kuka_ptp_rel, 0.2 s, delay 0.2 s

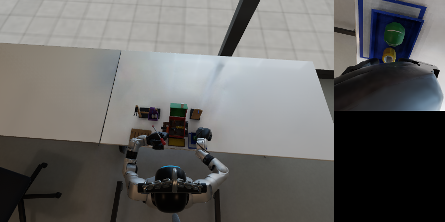R joints -33 -48 58 2 -52 50 26, 318 -222 45, -3 -20 -98, 98 16 -7, 33, tips -30 60 135, -29 97 126, -56 38 53. L joints -28 26 -8 7 -62 59 -52, 236 42 257, -29 -37 88, 54 -82 -17, 16, tips 28 71 127, 28 94 123, 58 42 50. Camera 26 15 1137, 40 1 -92, 3 -100 0

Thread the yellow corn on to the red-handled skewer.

R: PTP_REL {A1 0.29, A2 0.98, A3 0.04, A4 1.28, A5 0.01, A6 -0.15, A7 -0.95}
R: GRIP(39.1)
L: GRIP(0.0)
